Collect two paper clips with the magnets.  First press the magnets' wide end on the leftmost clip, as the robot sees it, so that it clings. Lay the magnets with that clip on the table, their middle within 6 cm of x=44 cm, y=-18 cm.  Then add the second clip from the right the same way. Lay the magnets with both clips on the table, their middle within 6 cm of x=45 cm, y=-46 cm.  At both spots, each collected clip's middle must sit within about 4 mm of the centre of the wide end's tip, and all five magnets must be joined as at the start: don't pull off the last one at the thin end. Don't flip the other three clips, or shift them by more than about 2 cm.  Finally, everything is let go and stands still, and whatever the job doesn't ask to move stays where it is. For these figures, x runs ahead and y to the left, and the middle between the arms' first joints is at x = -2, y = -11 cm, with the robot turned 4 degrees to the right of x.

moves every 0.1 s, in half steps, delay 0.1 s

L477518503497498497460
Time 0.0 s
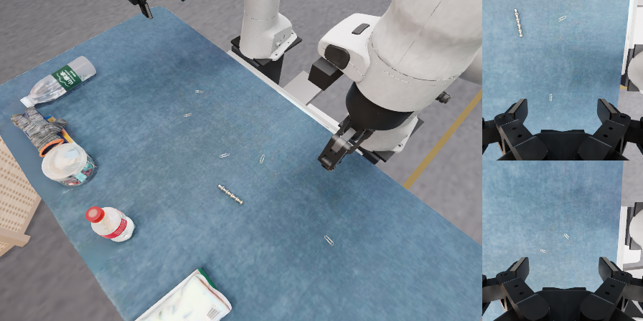C563 R455595398504600503575495566085e540506475 L542594303502600503572496570085e624506383

L455536503493496493460
L435558506490496490460
L425576510490494487465
L422586510492494486481
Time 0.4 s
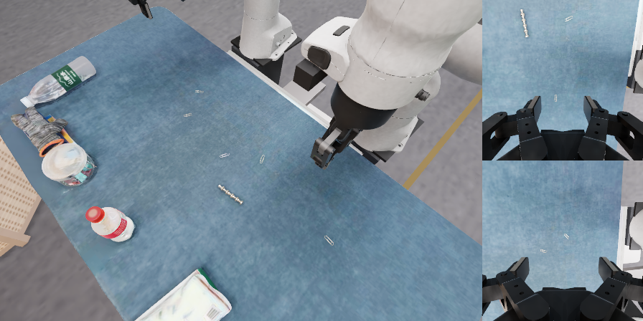C563 R455595398504600503575495566085e540506475 L535597303504600498571499571044e620504381

L442574507496494487491
L446572503496494487500
L445568499493494487500
L435570497490494487500
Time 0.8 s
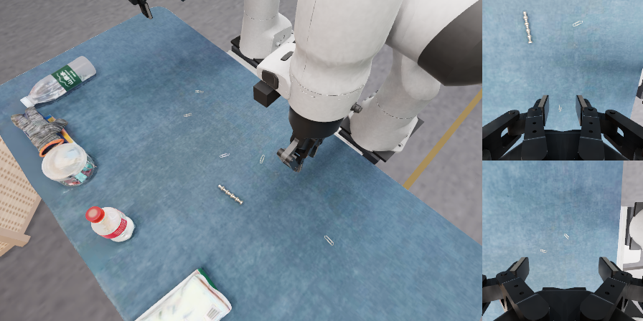C563 R455595398504600503575495566085e540506475 L526608305508600496569498572035e610501374

L443558497492496489500
L442564499492496489500
L439570496492494489500
L435576497490494487500
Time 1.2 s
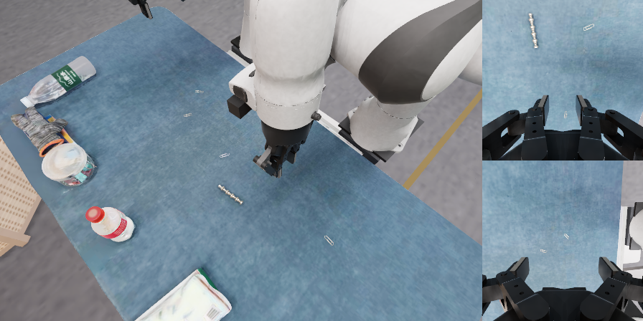C563 R455595398504600503575495566085e540506475 L518616306512599491568498574035e600499367

L445566496492494489500
L443572497494494489500
L441576494493494490500
L438582494492494489500
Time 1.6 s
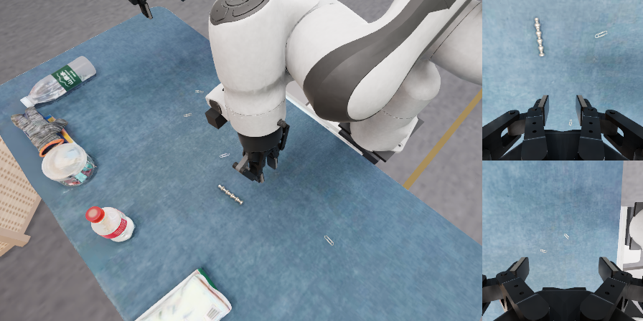C563 R455595398504600503575495566085e540506475 L511625307517598487566499575035e589499359

L446572494493494490500
L446578497493494490500
L445582496493494490500
L443586497492494492500
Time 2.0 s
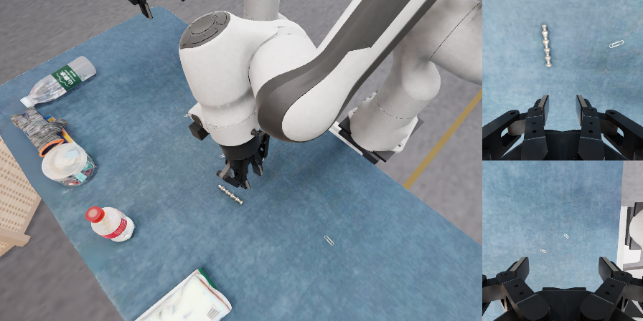C563 R455595398504600503575495566085e540506475 L504635307522596483564499577035e578502350

L449576500493494493500
L455574503493496493500
L462568501494496494500
L470560499494496494500
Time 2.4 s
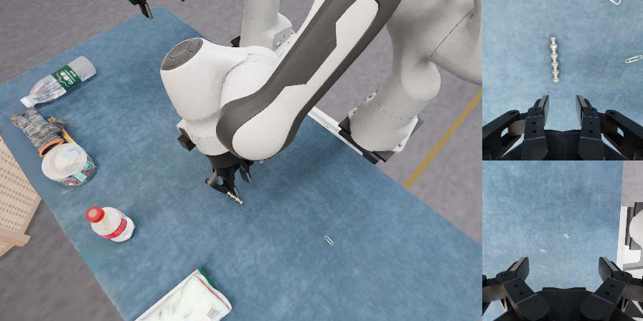C563 R455595398504600503575495566085e540506475 L498645307525595480563499578035e569506342

L476552496494496494500
L480544494494496494500
L484538493494498494500
L489534494494498494500
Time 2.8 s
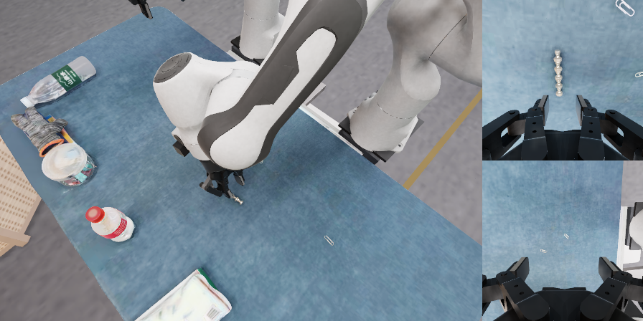C563 R455595398504600503575495566085e540506475 L495651308527594480562499578035e563510339

L492532494494498494500
L494530494496498496500
L496530493496498496500
L496526493494498497500
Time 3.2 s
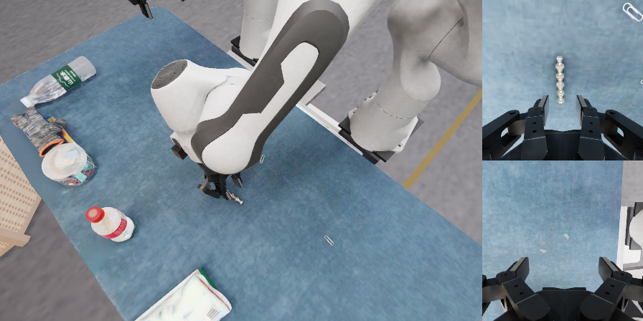C563 R455595398504600503575495566085e540506475 L495654308528594479562499579035e560512337

L496522493494498497500
L494518494
L496514496
L496512496
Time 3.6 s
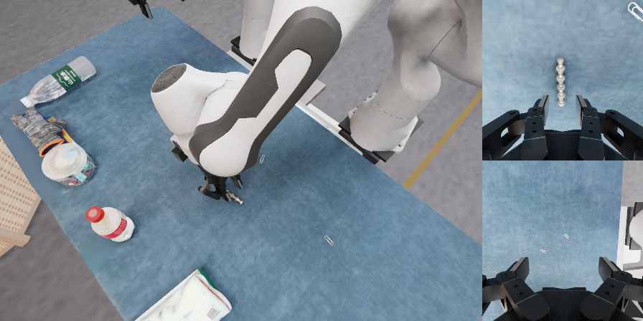C563 R455595398504600503575495566085e540506475 L495655308529593479562499579035e559512336

L497512494
L497512494
L497512494
L497510497
L499508499
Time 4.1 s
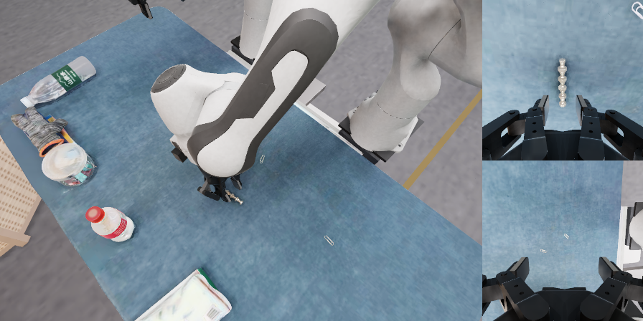C563 R455595398504600503575495566085e540506475 L494656307529593478561500579035e558513336

L499504499
hold
hold
L503498497
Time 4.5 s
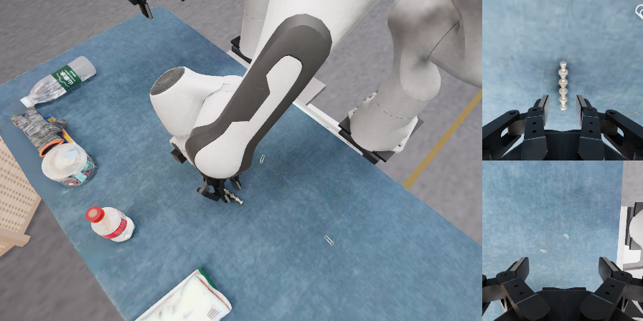C563 R455595398504600503575495566085e540506475 L494657307529593477561500579035e557514336

L501498499
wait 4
L506510500
L507522499500498500500
L506524500
L504526501
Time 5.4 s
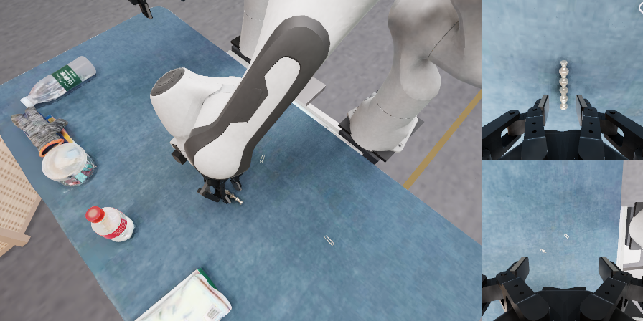C563 R455595398504600503575495566085e540506475 L495658307530592477561500579035e557514335

L499518501
L496512501
L493506501
L493504501
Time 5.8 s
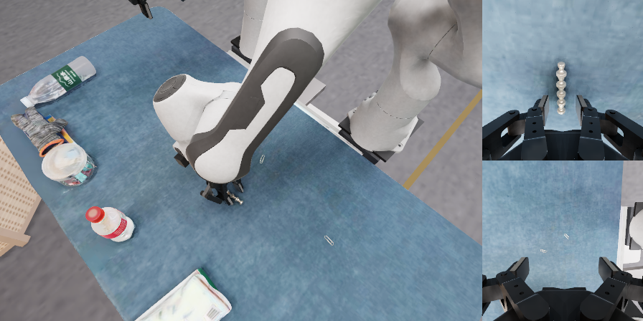C563 R455595398504600503575495566085e540506475 L496660307531592477560499580035e556515334

L493502501500500503466
L496502501500500503466
L496504501500500503467
L496504501501500501482
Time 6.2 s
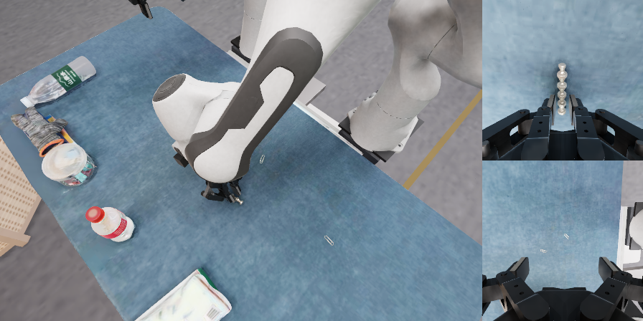C563 R455595398504600503575495566085e540506475 L495660307531592477560500580011e556515335

L497504500501500501489
L497504500501500501489
L497504500501500501489
L499504501
L499504501
L499504501
L499504501
L501490501510508504490
L504478501518516507490
L520456500530526510490
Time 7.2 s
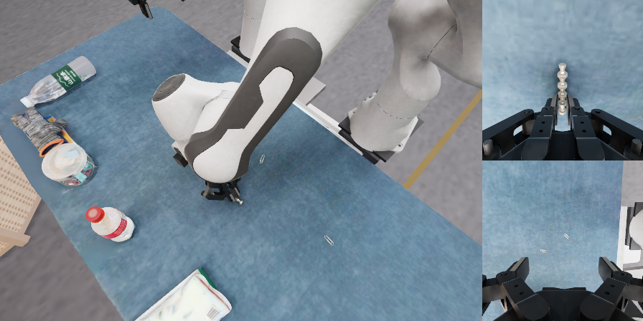C563 R455595398504600503575495566085e540506475 L494660307530593478563499578011e557515334

L540434497540532511490
L565424492541536513490
L583420487542538514490
L598428487540538514490
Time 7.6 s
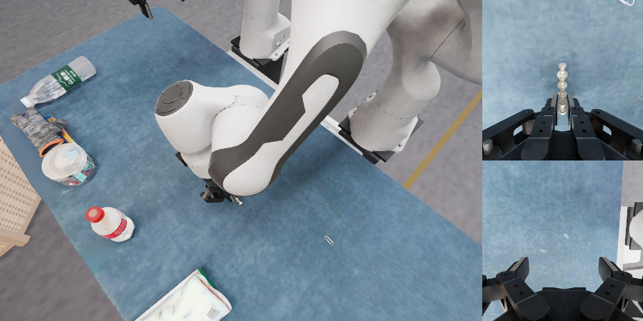C563 R455595398504600503575495566085e540506475 L498653304523597494575486565011e564511334

L602438489538538516490
L602450489538540516490
L600460490537540514490
L600468490537540514490
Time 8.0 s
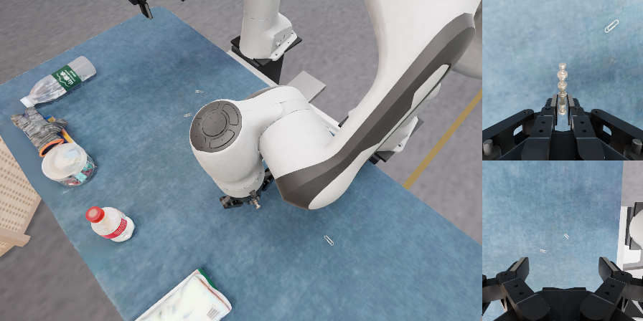C563 R455595398504600503575495566085e540506475 L510647300517598511587480545011e574505337

L598470490538538513490
L596474489538538513490
L593476486540538514490
L591480483540538514490
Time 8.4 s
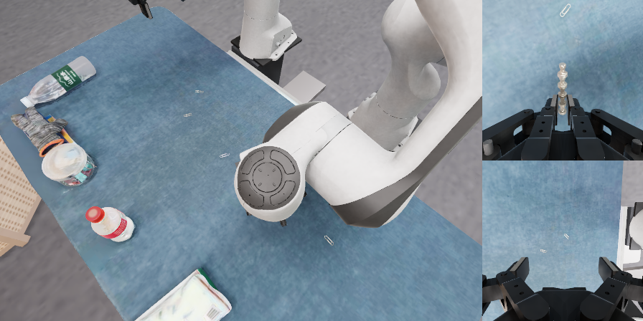C563 R455595398504600503575495566085e540506475 L524645296516595527595477522011e579504337

L585482480542538514490
L576484477542536514490
L569490476544536516490
L564502473545536517490
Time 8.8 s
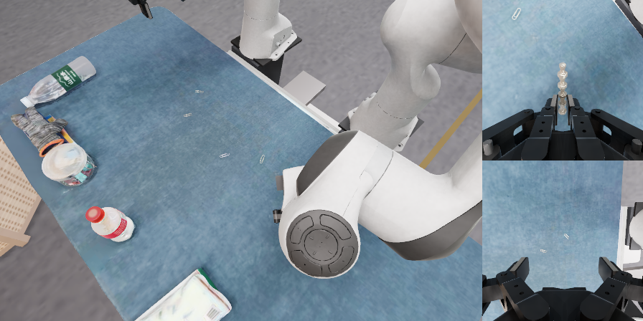C563 R455595398504600503575495566085e540506475 L538642292520589542598479499011e582505332

L562510472545536517490
L541510479534526514490
L537514477531526511490
L534512480530526510490
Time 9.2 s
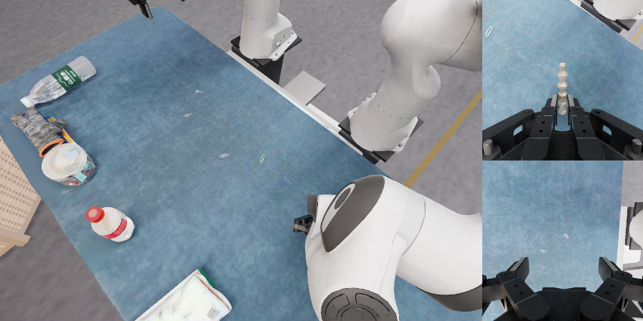C563 R455595398504600503575495566085e540506475 L547644288521581554597487482011e582508324

L534508480527526510490
L525504483521518510490
L521506484520516508490
L518506487517516508490
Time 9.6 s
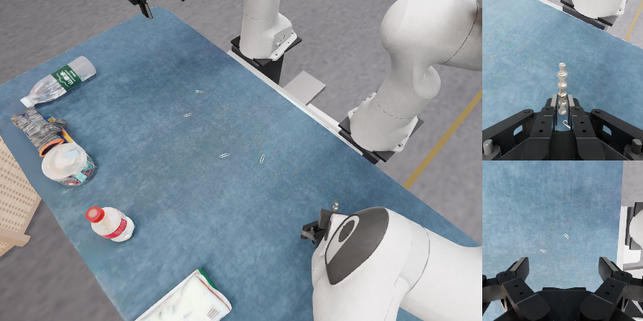C563 R455595398504600503575495566085e540506475 L551647285525576560595491471011e582512317

L517504489517516508490
L516504490516514507490
L514502492516512507490
L511504492514510508490
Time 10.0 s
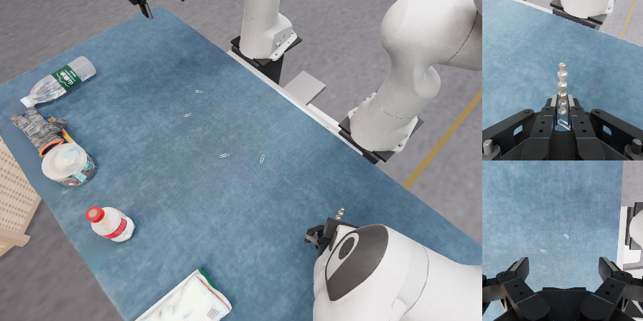C563 R455595398504600503575495566085e540506475 L554648284528572563593494465011e581515313

L508506492514510508490
L507506493511510508490
L504502496510508507490
L503496497507506507490
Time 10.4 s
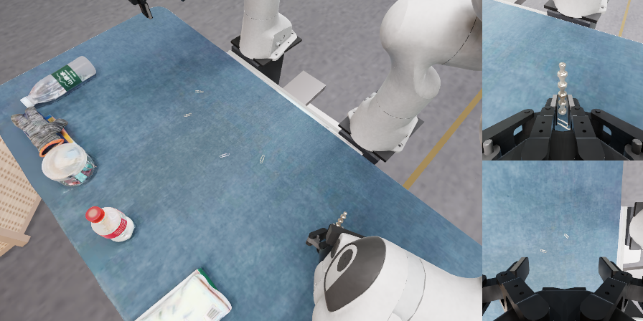C563 R455595398504600503575495566085e540506475 L554650283529570565592497462011e581517310

L501492499506504506490
L503488500506502506490
L503488500504502504490
L503488500504502504490
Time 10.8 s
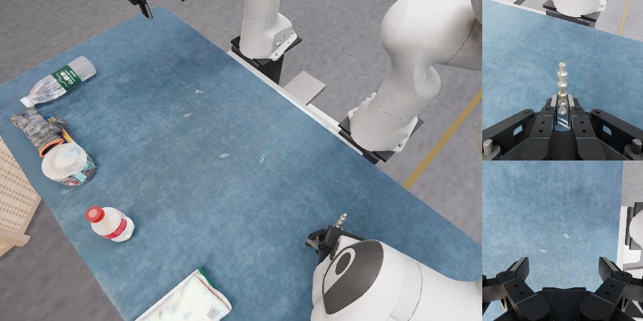C563 R455595398504600503575495566085e540506475 L554651282530570565592497461011e580518310

L503490500504502504490
L503490500504502504490
L504490501504502504490
L503490503504502504490
L503490503504502504490
L501490501504502504490
L501490501504502504490
L501490501503502506490
L501492501503502506490
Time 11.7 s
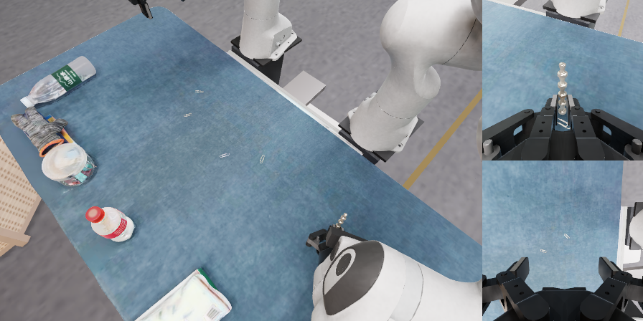C563 R455595398504600503575495566085e540506475 L555650282530570566592497461011e581518309

L501492501503502506490
L501492501503502506490
L501492501503502506490
L501492501503502506490
L501492501503502506490
L501492501503502506490
L500492503
L497492503
L496492504
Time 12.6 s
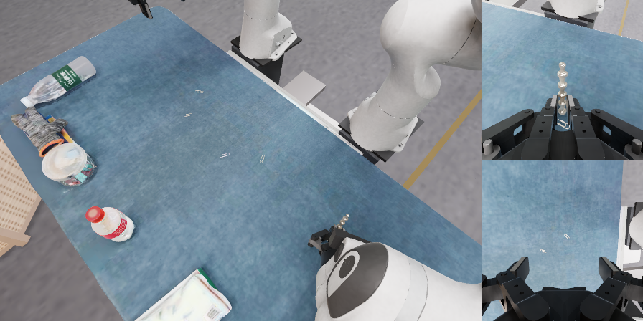C563 R455595398504600503575495566085e540506475 L555650282529569566592500460011e581518309

L494494503
L496494501
L497494503
L497494503
L496506499
L494514494
L493520493
L493522493
L493526490
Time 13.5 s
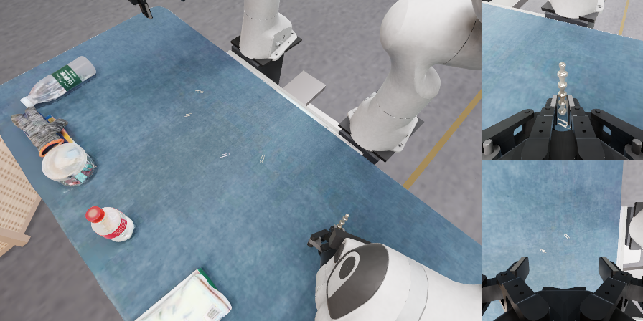C563 R455595398504600503575495566085e540506475 L555651282529569566592500460011e581518309

L493530490
L493532487
L493532487
L494530486
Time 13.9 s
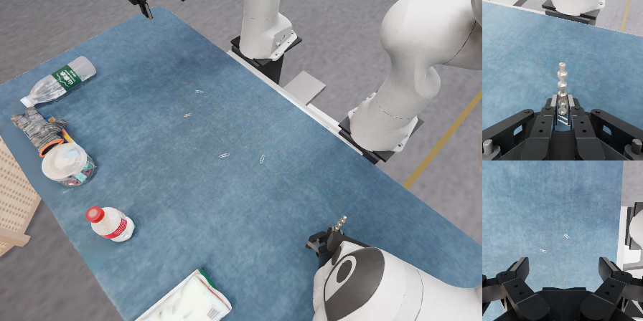C563 R455595398504600503575495566085e540506475 L554653282528569567592501461011e581520307

L497526489
L499520490
L500516492
L500514492
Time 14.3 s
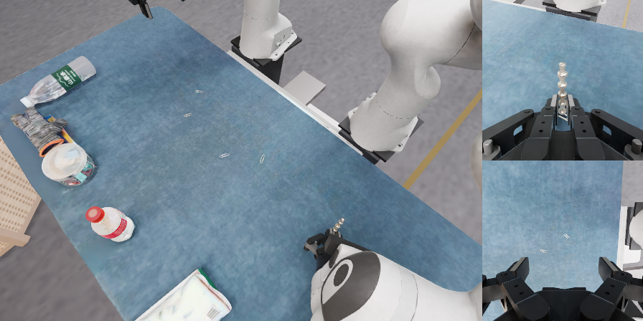C563 R455595398504600503575495566085e540506475 L554655281528569567592501461011e580521306

L500512492
L500510494
L500510494
L500510494
L500510494
L501510496
L501510496
L500508497
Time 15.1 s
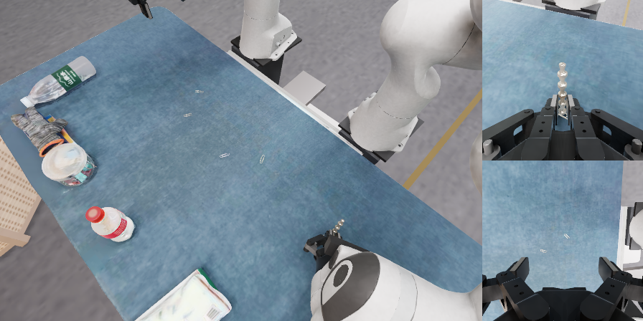C563 R455595398504600503575495566085e540506475 L554655280528569567592501460011e580522305

L500508497
L500506497
L500506497
L499504499
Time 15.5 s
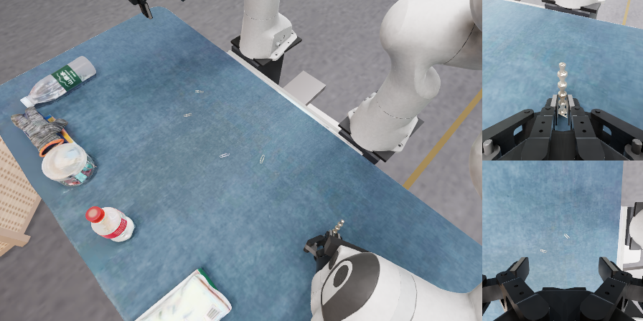C563 R455595398504600503575495566085e540506475 L554656280528569566592501460011e580522305

L499504499
L499504499
L499504499
L499504499
L499504499
L499504499
L499504499
L499504499
L499504499
L499504499
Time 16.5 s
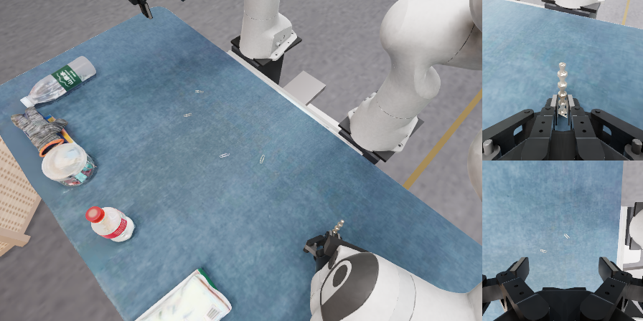C563 R455595398504600503575495566085e540506475 L554656280528569566592500460011e580522305

hold
L497492503492492497490
L493480507483486497490
L476462518472476494490
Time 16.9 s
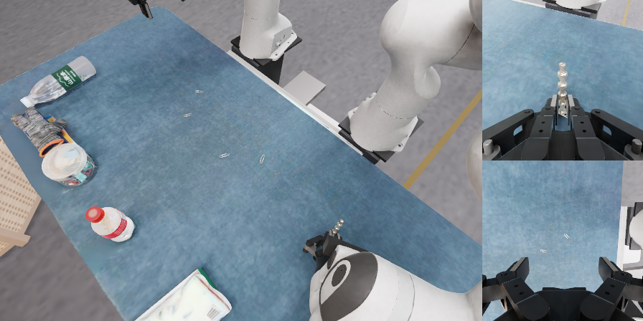C563 R455595398504600503575495566085e540506475 L553656280528570566593497463011e580521307

L460444537463470494490
L445434561463468497490
L438428579466470497490
L446434582472474497490
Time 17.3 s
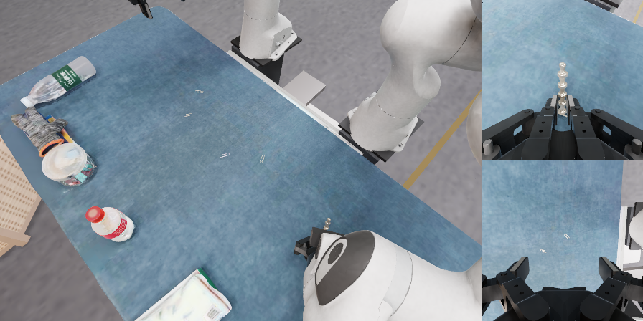C563 R455595398504600503575495566085e540506475 L544652281522580555597489477011e579515314

L446444582472474497490
L446454582472472497490
L452462576475474497490
L449468576475474497490
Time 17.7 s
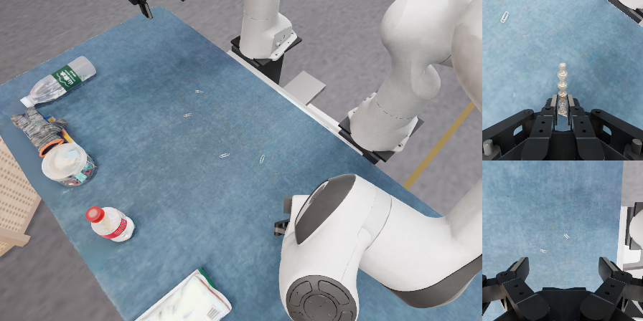C563 R455595398504600503575495566085e540506475 L533647289519587545598483491011e579508326

L446470576472472497490
L452472571475474497490
L451474572475474497490
L451476572475472497490
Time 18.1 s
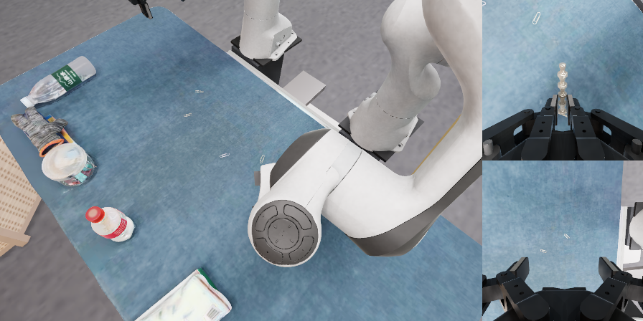C563 R455595398504600503575495566085e540506475 L522645297517593534598481505011e578506333

L456480566475474497490
L453484566475474497490
L455486565473474496490
L462488558475476494490
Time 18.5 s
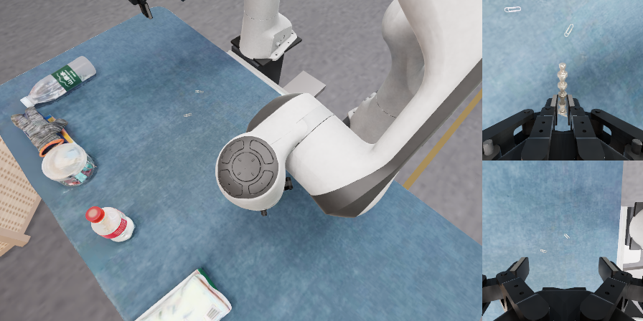C563 R455595398504600503575495566085e540506475 L510644305514596524596481521011e576504338

L462490555470476493490
L458494554470476493490
L460496548472478494490
L453502549473476493490
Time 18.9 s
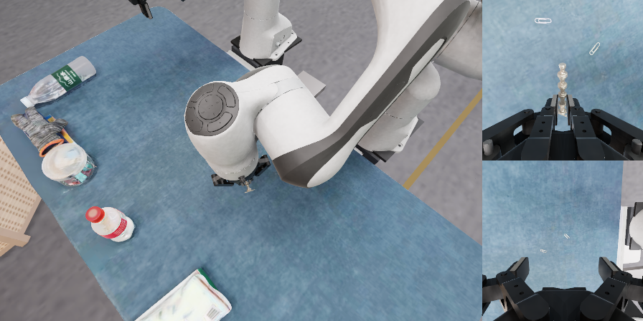C563 R455595398504600503575495566085e540506475 L500644313514598511592483535011e573505341

L448508547473476493490
L445510541476476493490
L438516542477476494490
L434520541476474493490
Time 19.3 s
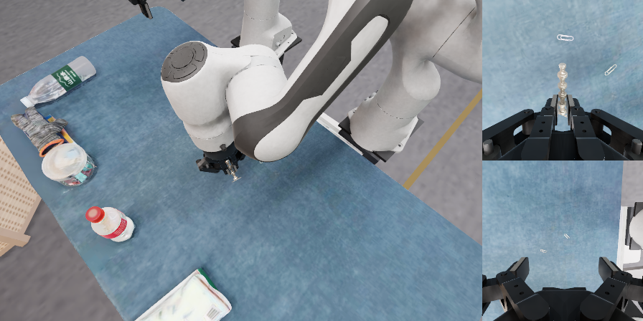C563 R455595398504600503575495566085e540506475 L491645320516599498587487548011e568506342

L441520534477476492490
L439524533476476490490
L438526531475474489490
L443524525476476490490
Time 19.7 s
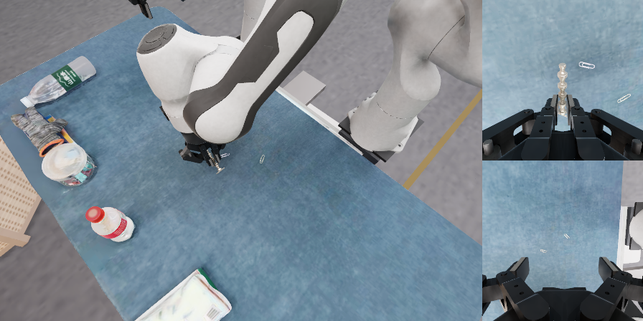C563 R455595398504600503575495566085e540506475 L480649327518598488580492560011e559511341

L449528523476478490490
L458528514479480490490
L467526507480482492490
L475520503484484493490
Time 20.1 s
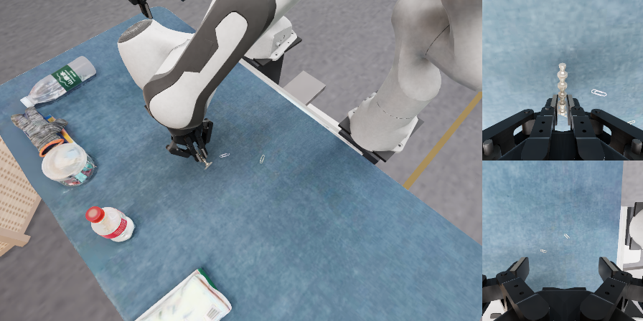C563 R455595398504600503575495566085e540506475 L471654332523595479573497568011e549518342

L486516497489488494490
L494510494492492494490
L500506492492494494490
L501504493493494496490
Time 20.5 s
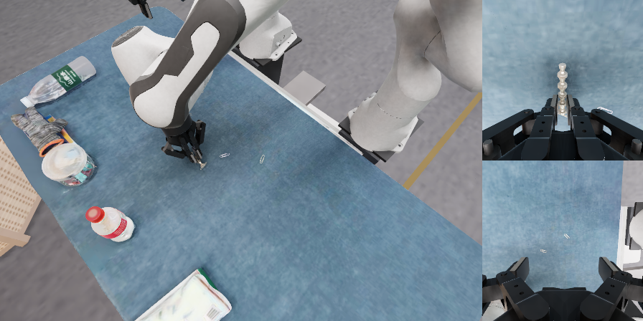C563 R455595398504600503575495566085e540506475 L468659333525594477570499571011e544522342

L503498494493496496490
L506498494494496497490
L507500493496498496490
L507502493
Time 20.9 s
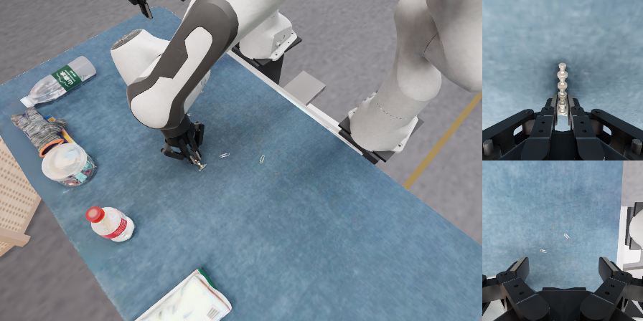C563 R455595398504600503575495566085e540506475 L468660333526593475569500572011e542524342

L507504493
L508502492
L508502492
L510502493
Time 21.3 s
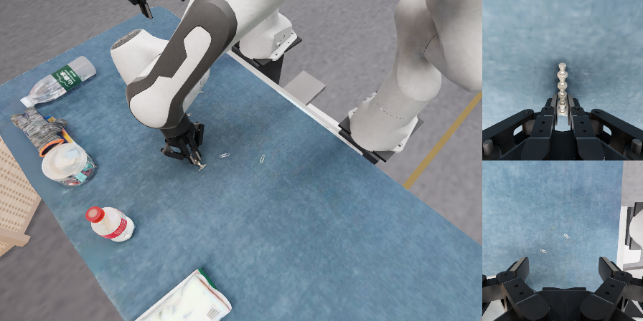C563 R455595398504600503575495566085e540506475 L468660333526593475569500572011e542524343

L510502493
L510502493
L510502493
L510502493
L508502494
L508502494
L507502496
L507502496
L507502496
L506502497
L507502499
L507502499
L507502499
L507502499
L507502499
L506502500
L506502500
L504502499
L503502500
L503502500
hold
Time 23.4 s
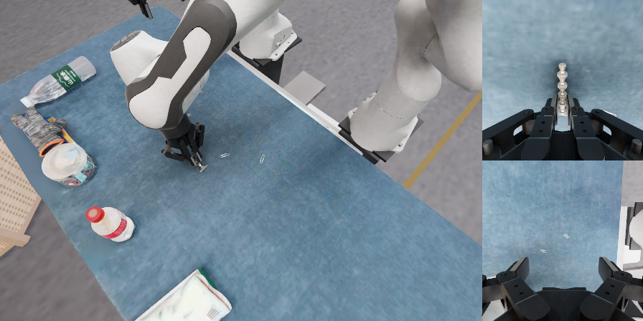C563 R455595398504600503575495566085e540506475 L469660332527593474569500573011e542524342

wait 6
L501498501500500500529
L499494501500500500529
L499474501500500500529
L496452501501500501519
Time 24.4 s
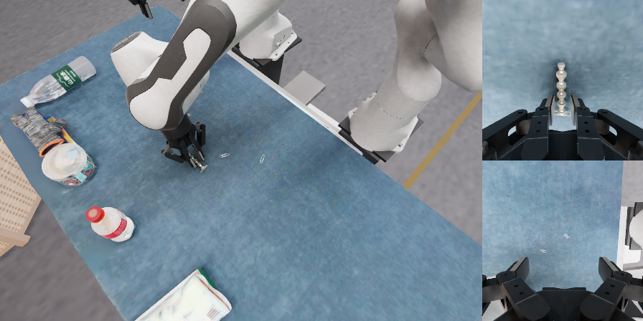C563 R455595398504600503575495566085e540506475 L470661332529592474569499573034e542524342

L504420493503500506540
L518398487506500508540
L530388484508502508540
R503510483499500499460 L554386483511502508531
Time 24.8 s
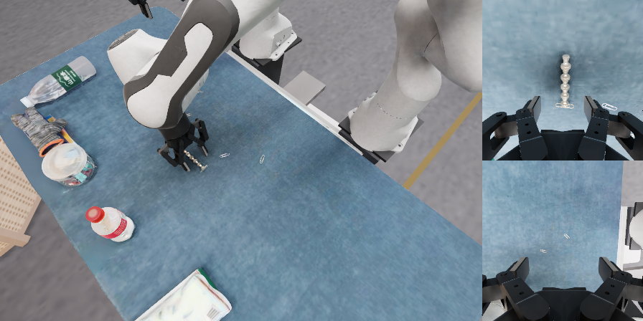C563 R455595398504600503575495566085e539506475 L469655329527593474568500573067e545521343

R507518467496498496460 L574390483511504508519
R510528451493498496460 L585396483513504510506
R508528455494498494467 L568418494510504510500
R510542442494498494483 L566426496510504513500
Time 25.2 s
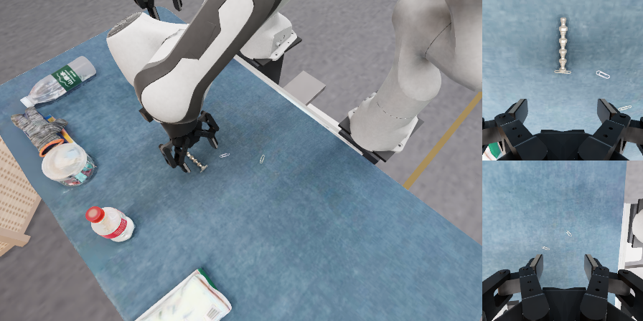C563 R456596395505600500574496567043e538505474 L478644324526594478568498573085e556513344

R513552428493500493492 L569428496510504513500
R514560415492500492500 L575426493513504513500
R514552429494500492500 L564434493510504513500
R513556428494500492500 L566432487510504513500
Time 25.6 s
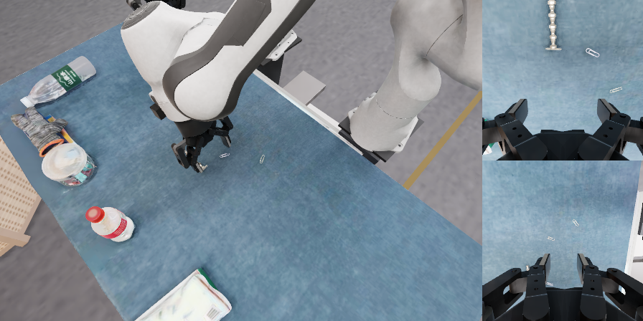C563 R458602386507600497573497568034e532503470 L486637321524595482568497573085e566507347

R514556424494500492500 L571432486508504514500
R514560415492500492500 L578430484510506516500
R510548428493500493500 L565438489508504514500
R508552426494500492500 L569438484507504516500
